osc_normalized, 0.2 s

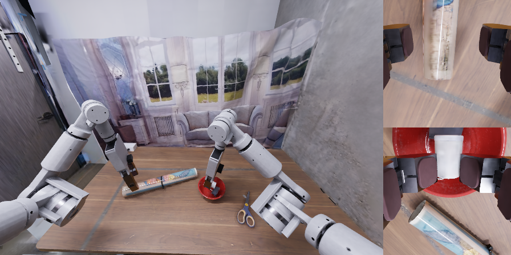R 569 -118 84, 15 7 -99, -86 50 -10, 23. L 569 307 107, 6 -16 -99, -94 -33 0, 96. Base. Camera 49 -3 717, 89 -2 -46, -2 -100 0

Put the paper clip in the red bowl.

[0.000, 0.000, -0.074, -0.023, 0.060, 0.000, 0.56, 0.000, 0.000, 0.000, 0.000, 0.000, 0.000, -0.87, 0.000, 0.000, 0.000]
